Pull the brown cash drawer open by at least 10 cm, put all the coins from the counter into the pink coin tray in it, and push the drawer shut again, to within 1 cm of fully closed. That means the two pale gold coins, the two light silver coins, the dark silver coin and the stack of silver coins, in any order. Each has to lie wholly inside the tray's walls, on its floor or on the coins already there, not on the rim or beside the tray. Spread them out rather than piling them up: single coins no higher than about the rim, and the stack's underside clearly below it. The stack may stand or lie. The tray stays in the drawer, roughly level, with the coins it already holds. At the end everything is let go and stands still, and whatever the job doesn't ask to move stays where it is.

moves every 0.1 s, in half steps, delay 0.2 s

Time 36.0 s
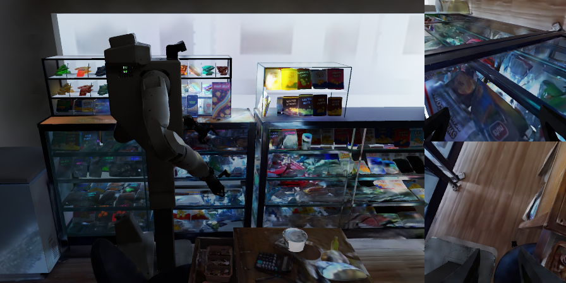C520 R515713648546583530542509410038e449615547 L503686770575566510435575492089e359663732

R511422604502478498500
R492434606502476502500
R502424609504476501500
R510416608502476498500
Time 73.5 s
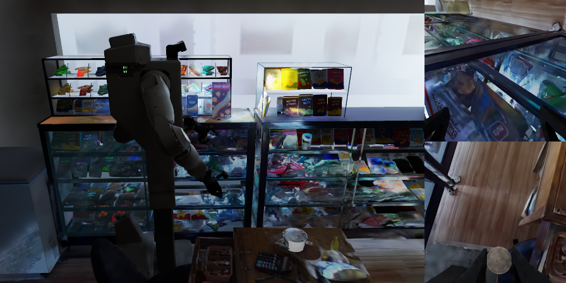C520 R510723634551584520524509403024e453609545 L503686770575566510435575492089e359663732

R473556432497514504500
R480550437500512502500
R484548439500514502500
R482550437498514502500
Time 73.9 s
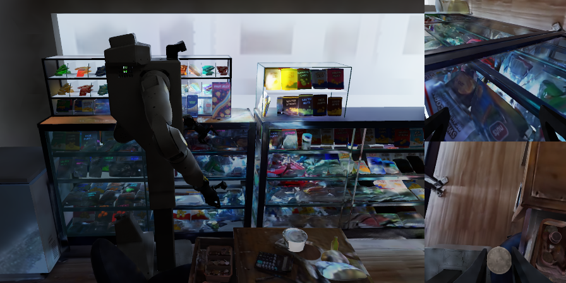C520 R508731624553584516515509402024e450609545 L503686770575566510435575492089e359663732

R482550439500512502500
R481554443500514502500
R483558445498514502500
R484558455500514500500
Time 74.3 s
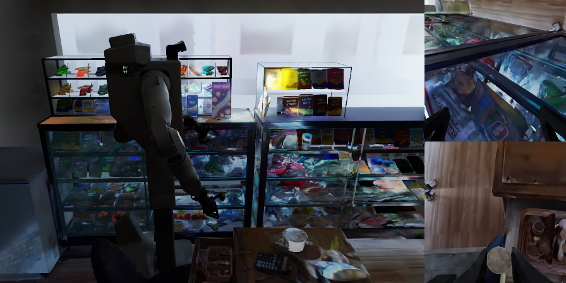C520 R506740610553584509504508400024e449610545 L503686770575566510435575492089e359663732

R487562464502510500500
R486568466500508502500
R490570468500506502500e488544517
R493572479e487550521
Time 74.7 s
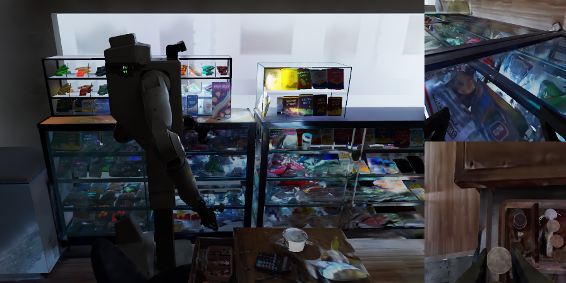C520 R505752601554584504496508400024e448615547 L503686770575566510435575492089e359663732

R484578482
R488574484
R495550495
R496540499
